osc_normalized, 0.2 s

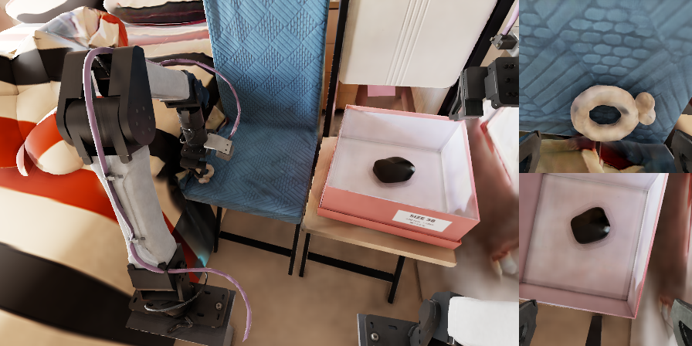R 282 -274 305, 46 0 -89, 1 -100 0, 90. L 359 297 54, -1 8 -100, -100 -8 0, 89. Camera -82 -5 559, 63 19 -76, 18 -98 -10

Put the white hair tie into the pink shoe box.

[0.000, 0.000, 0.000, 0.000, 0.000, 0.000, -1.00, 0.000, 0.000, 0.000, 0.000, 0.000, 0.000, -1.00]
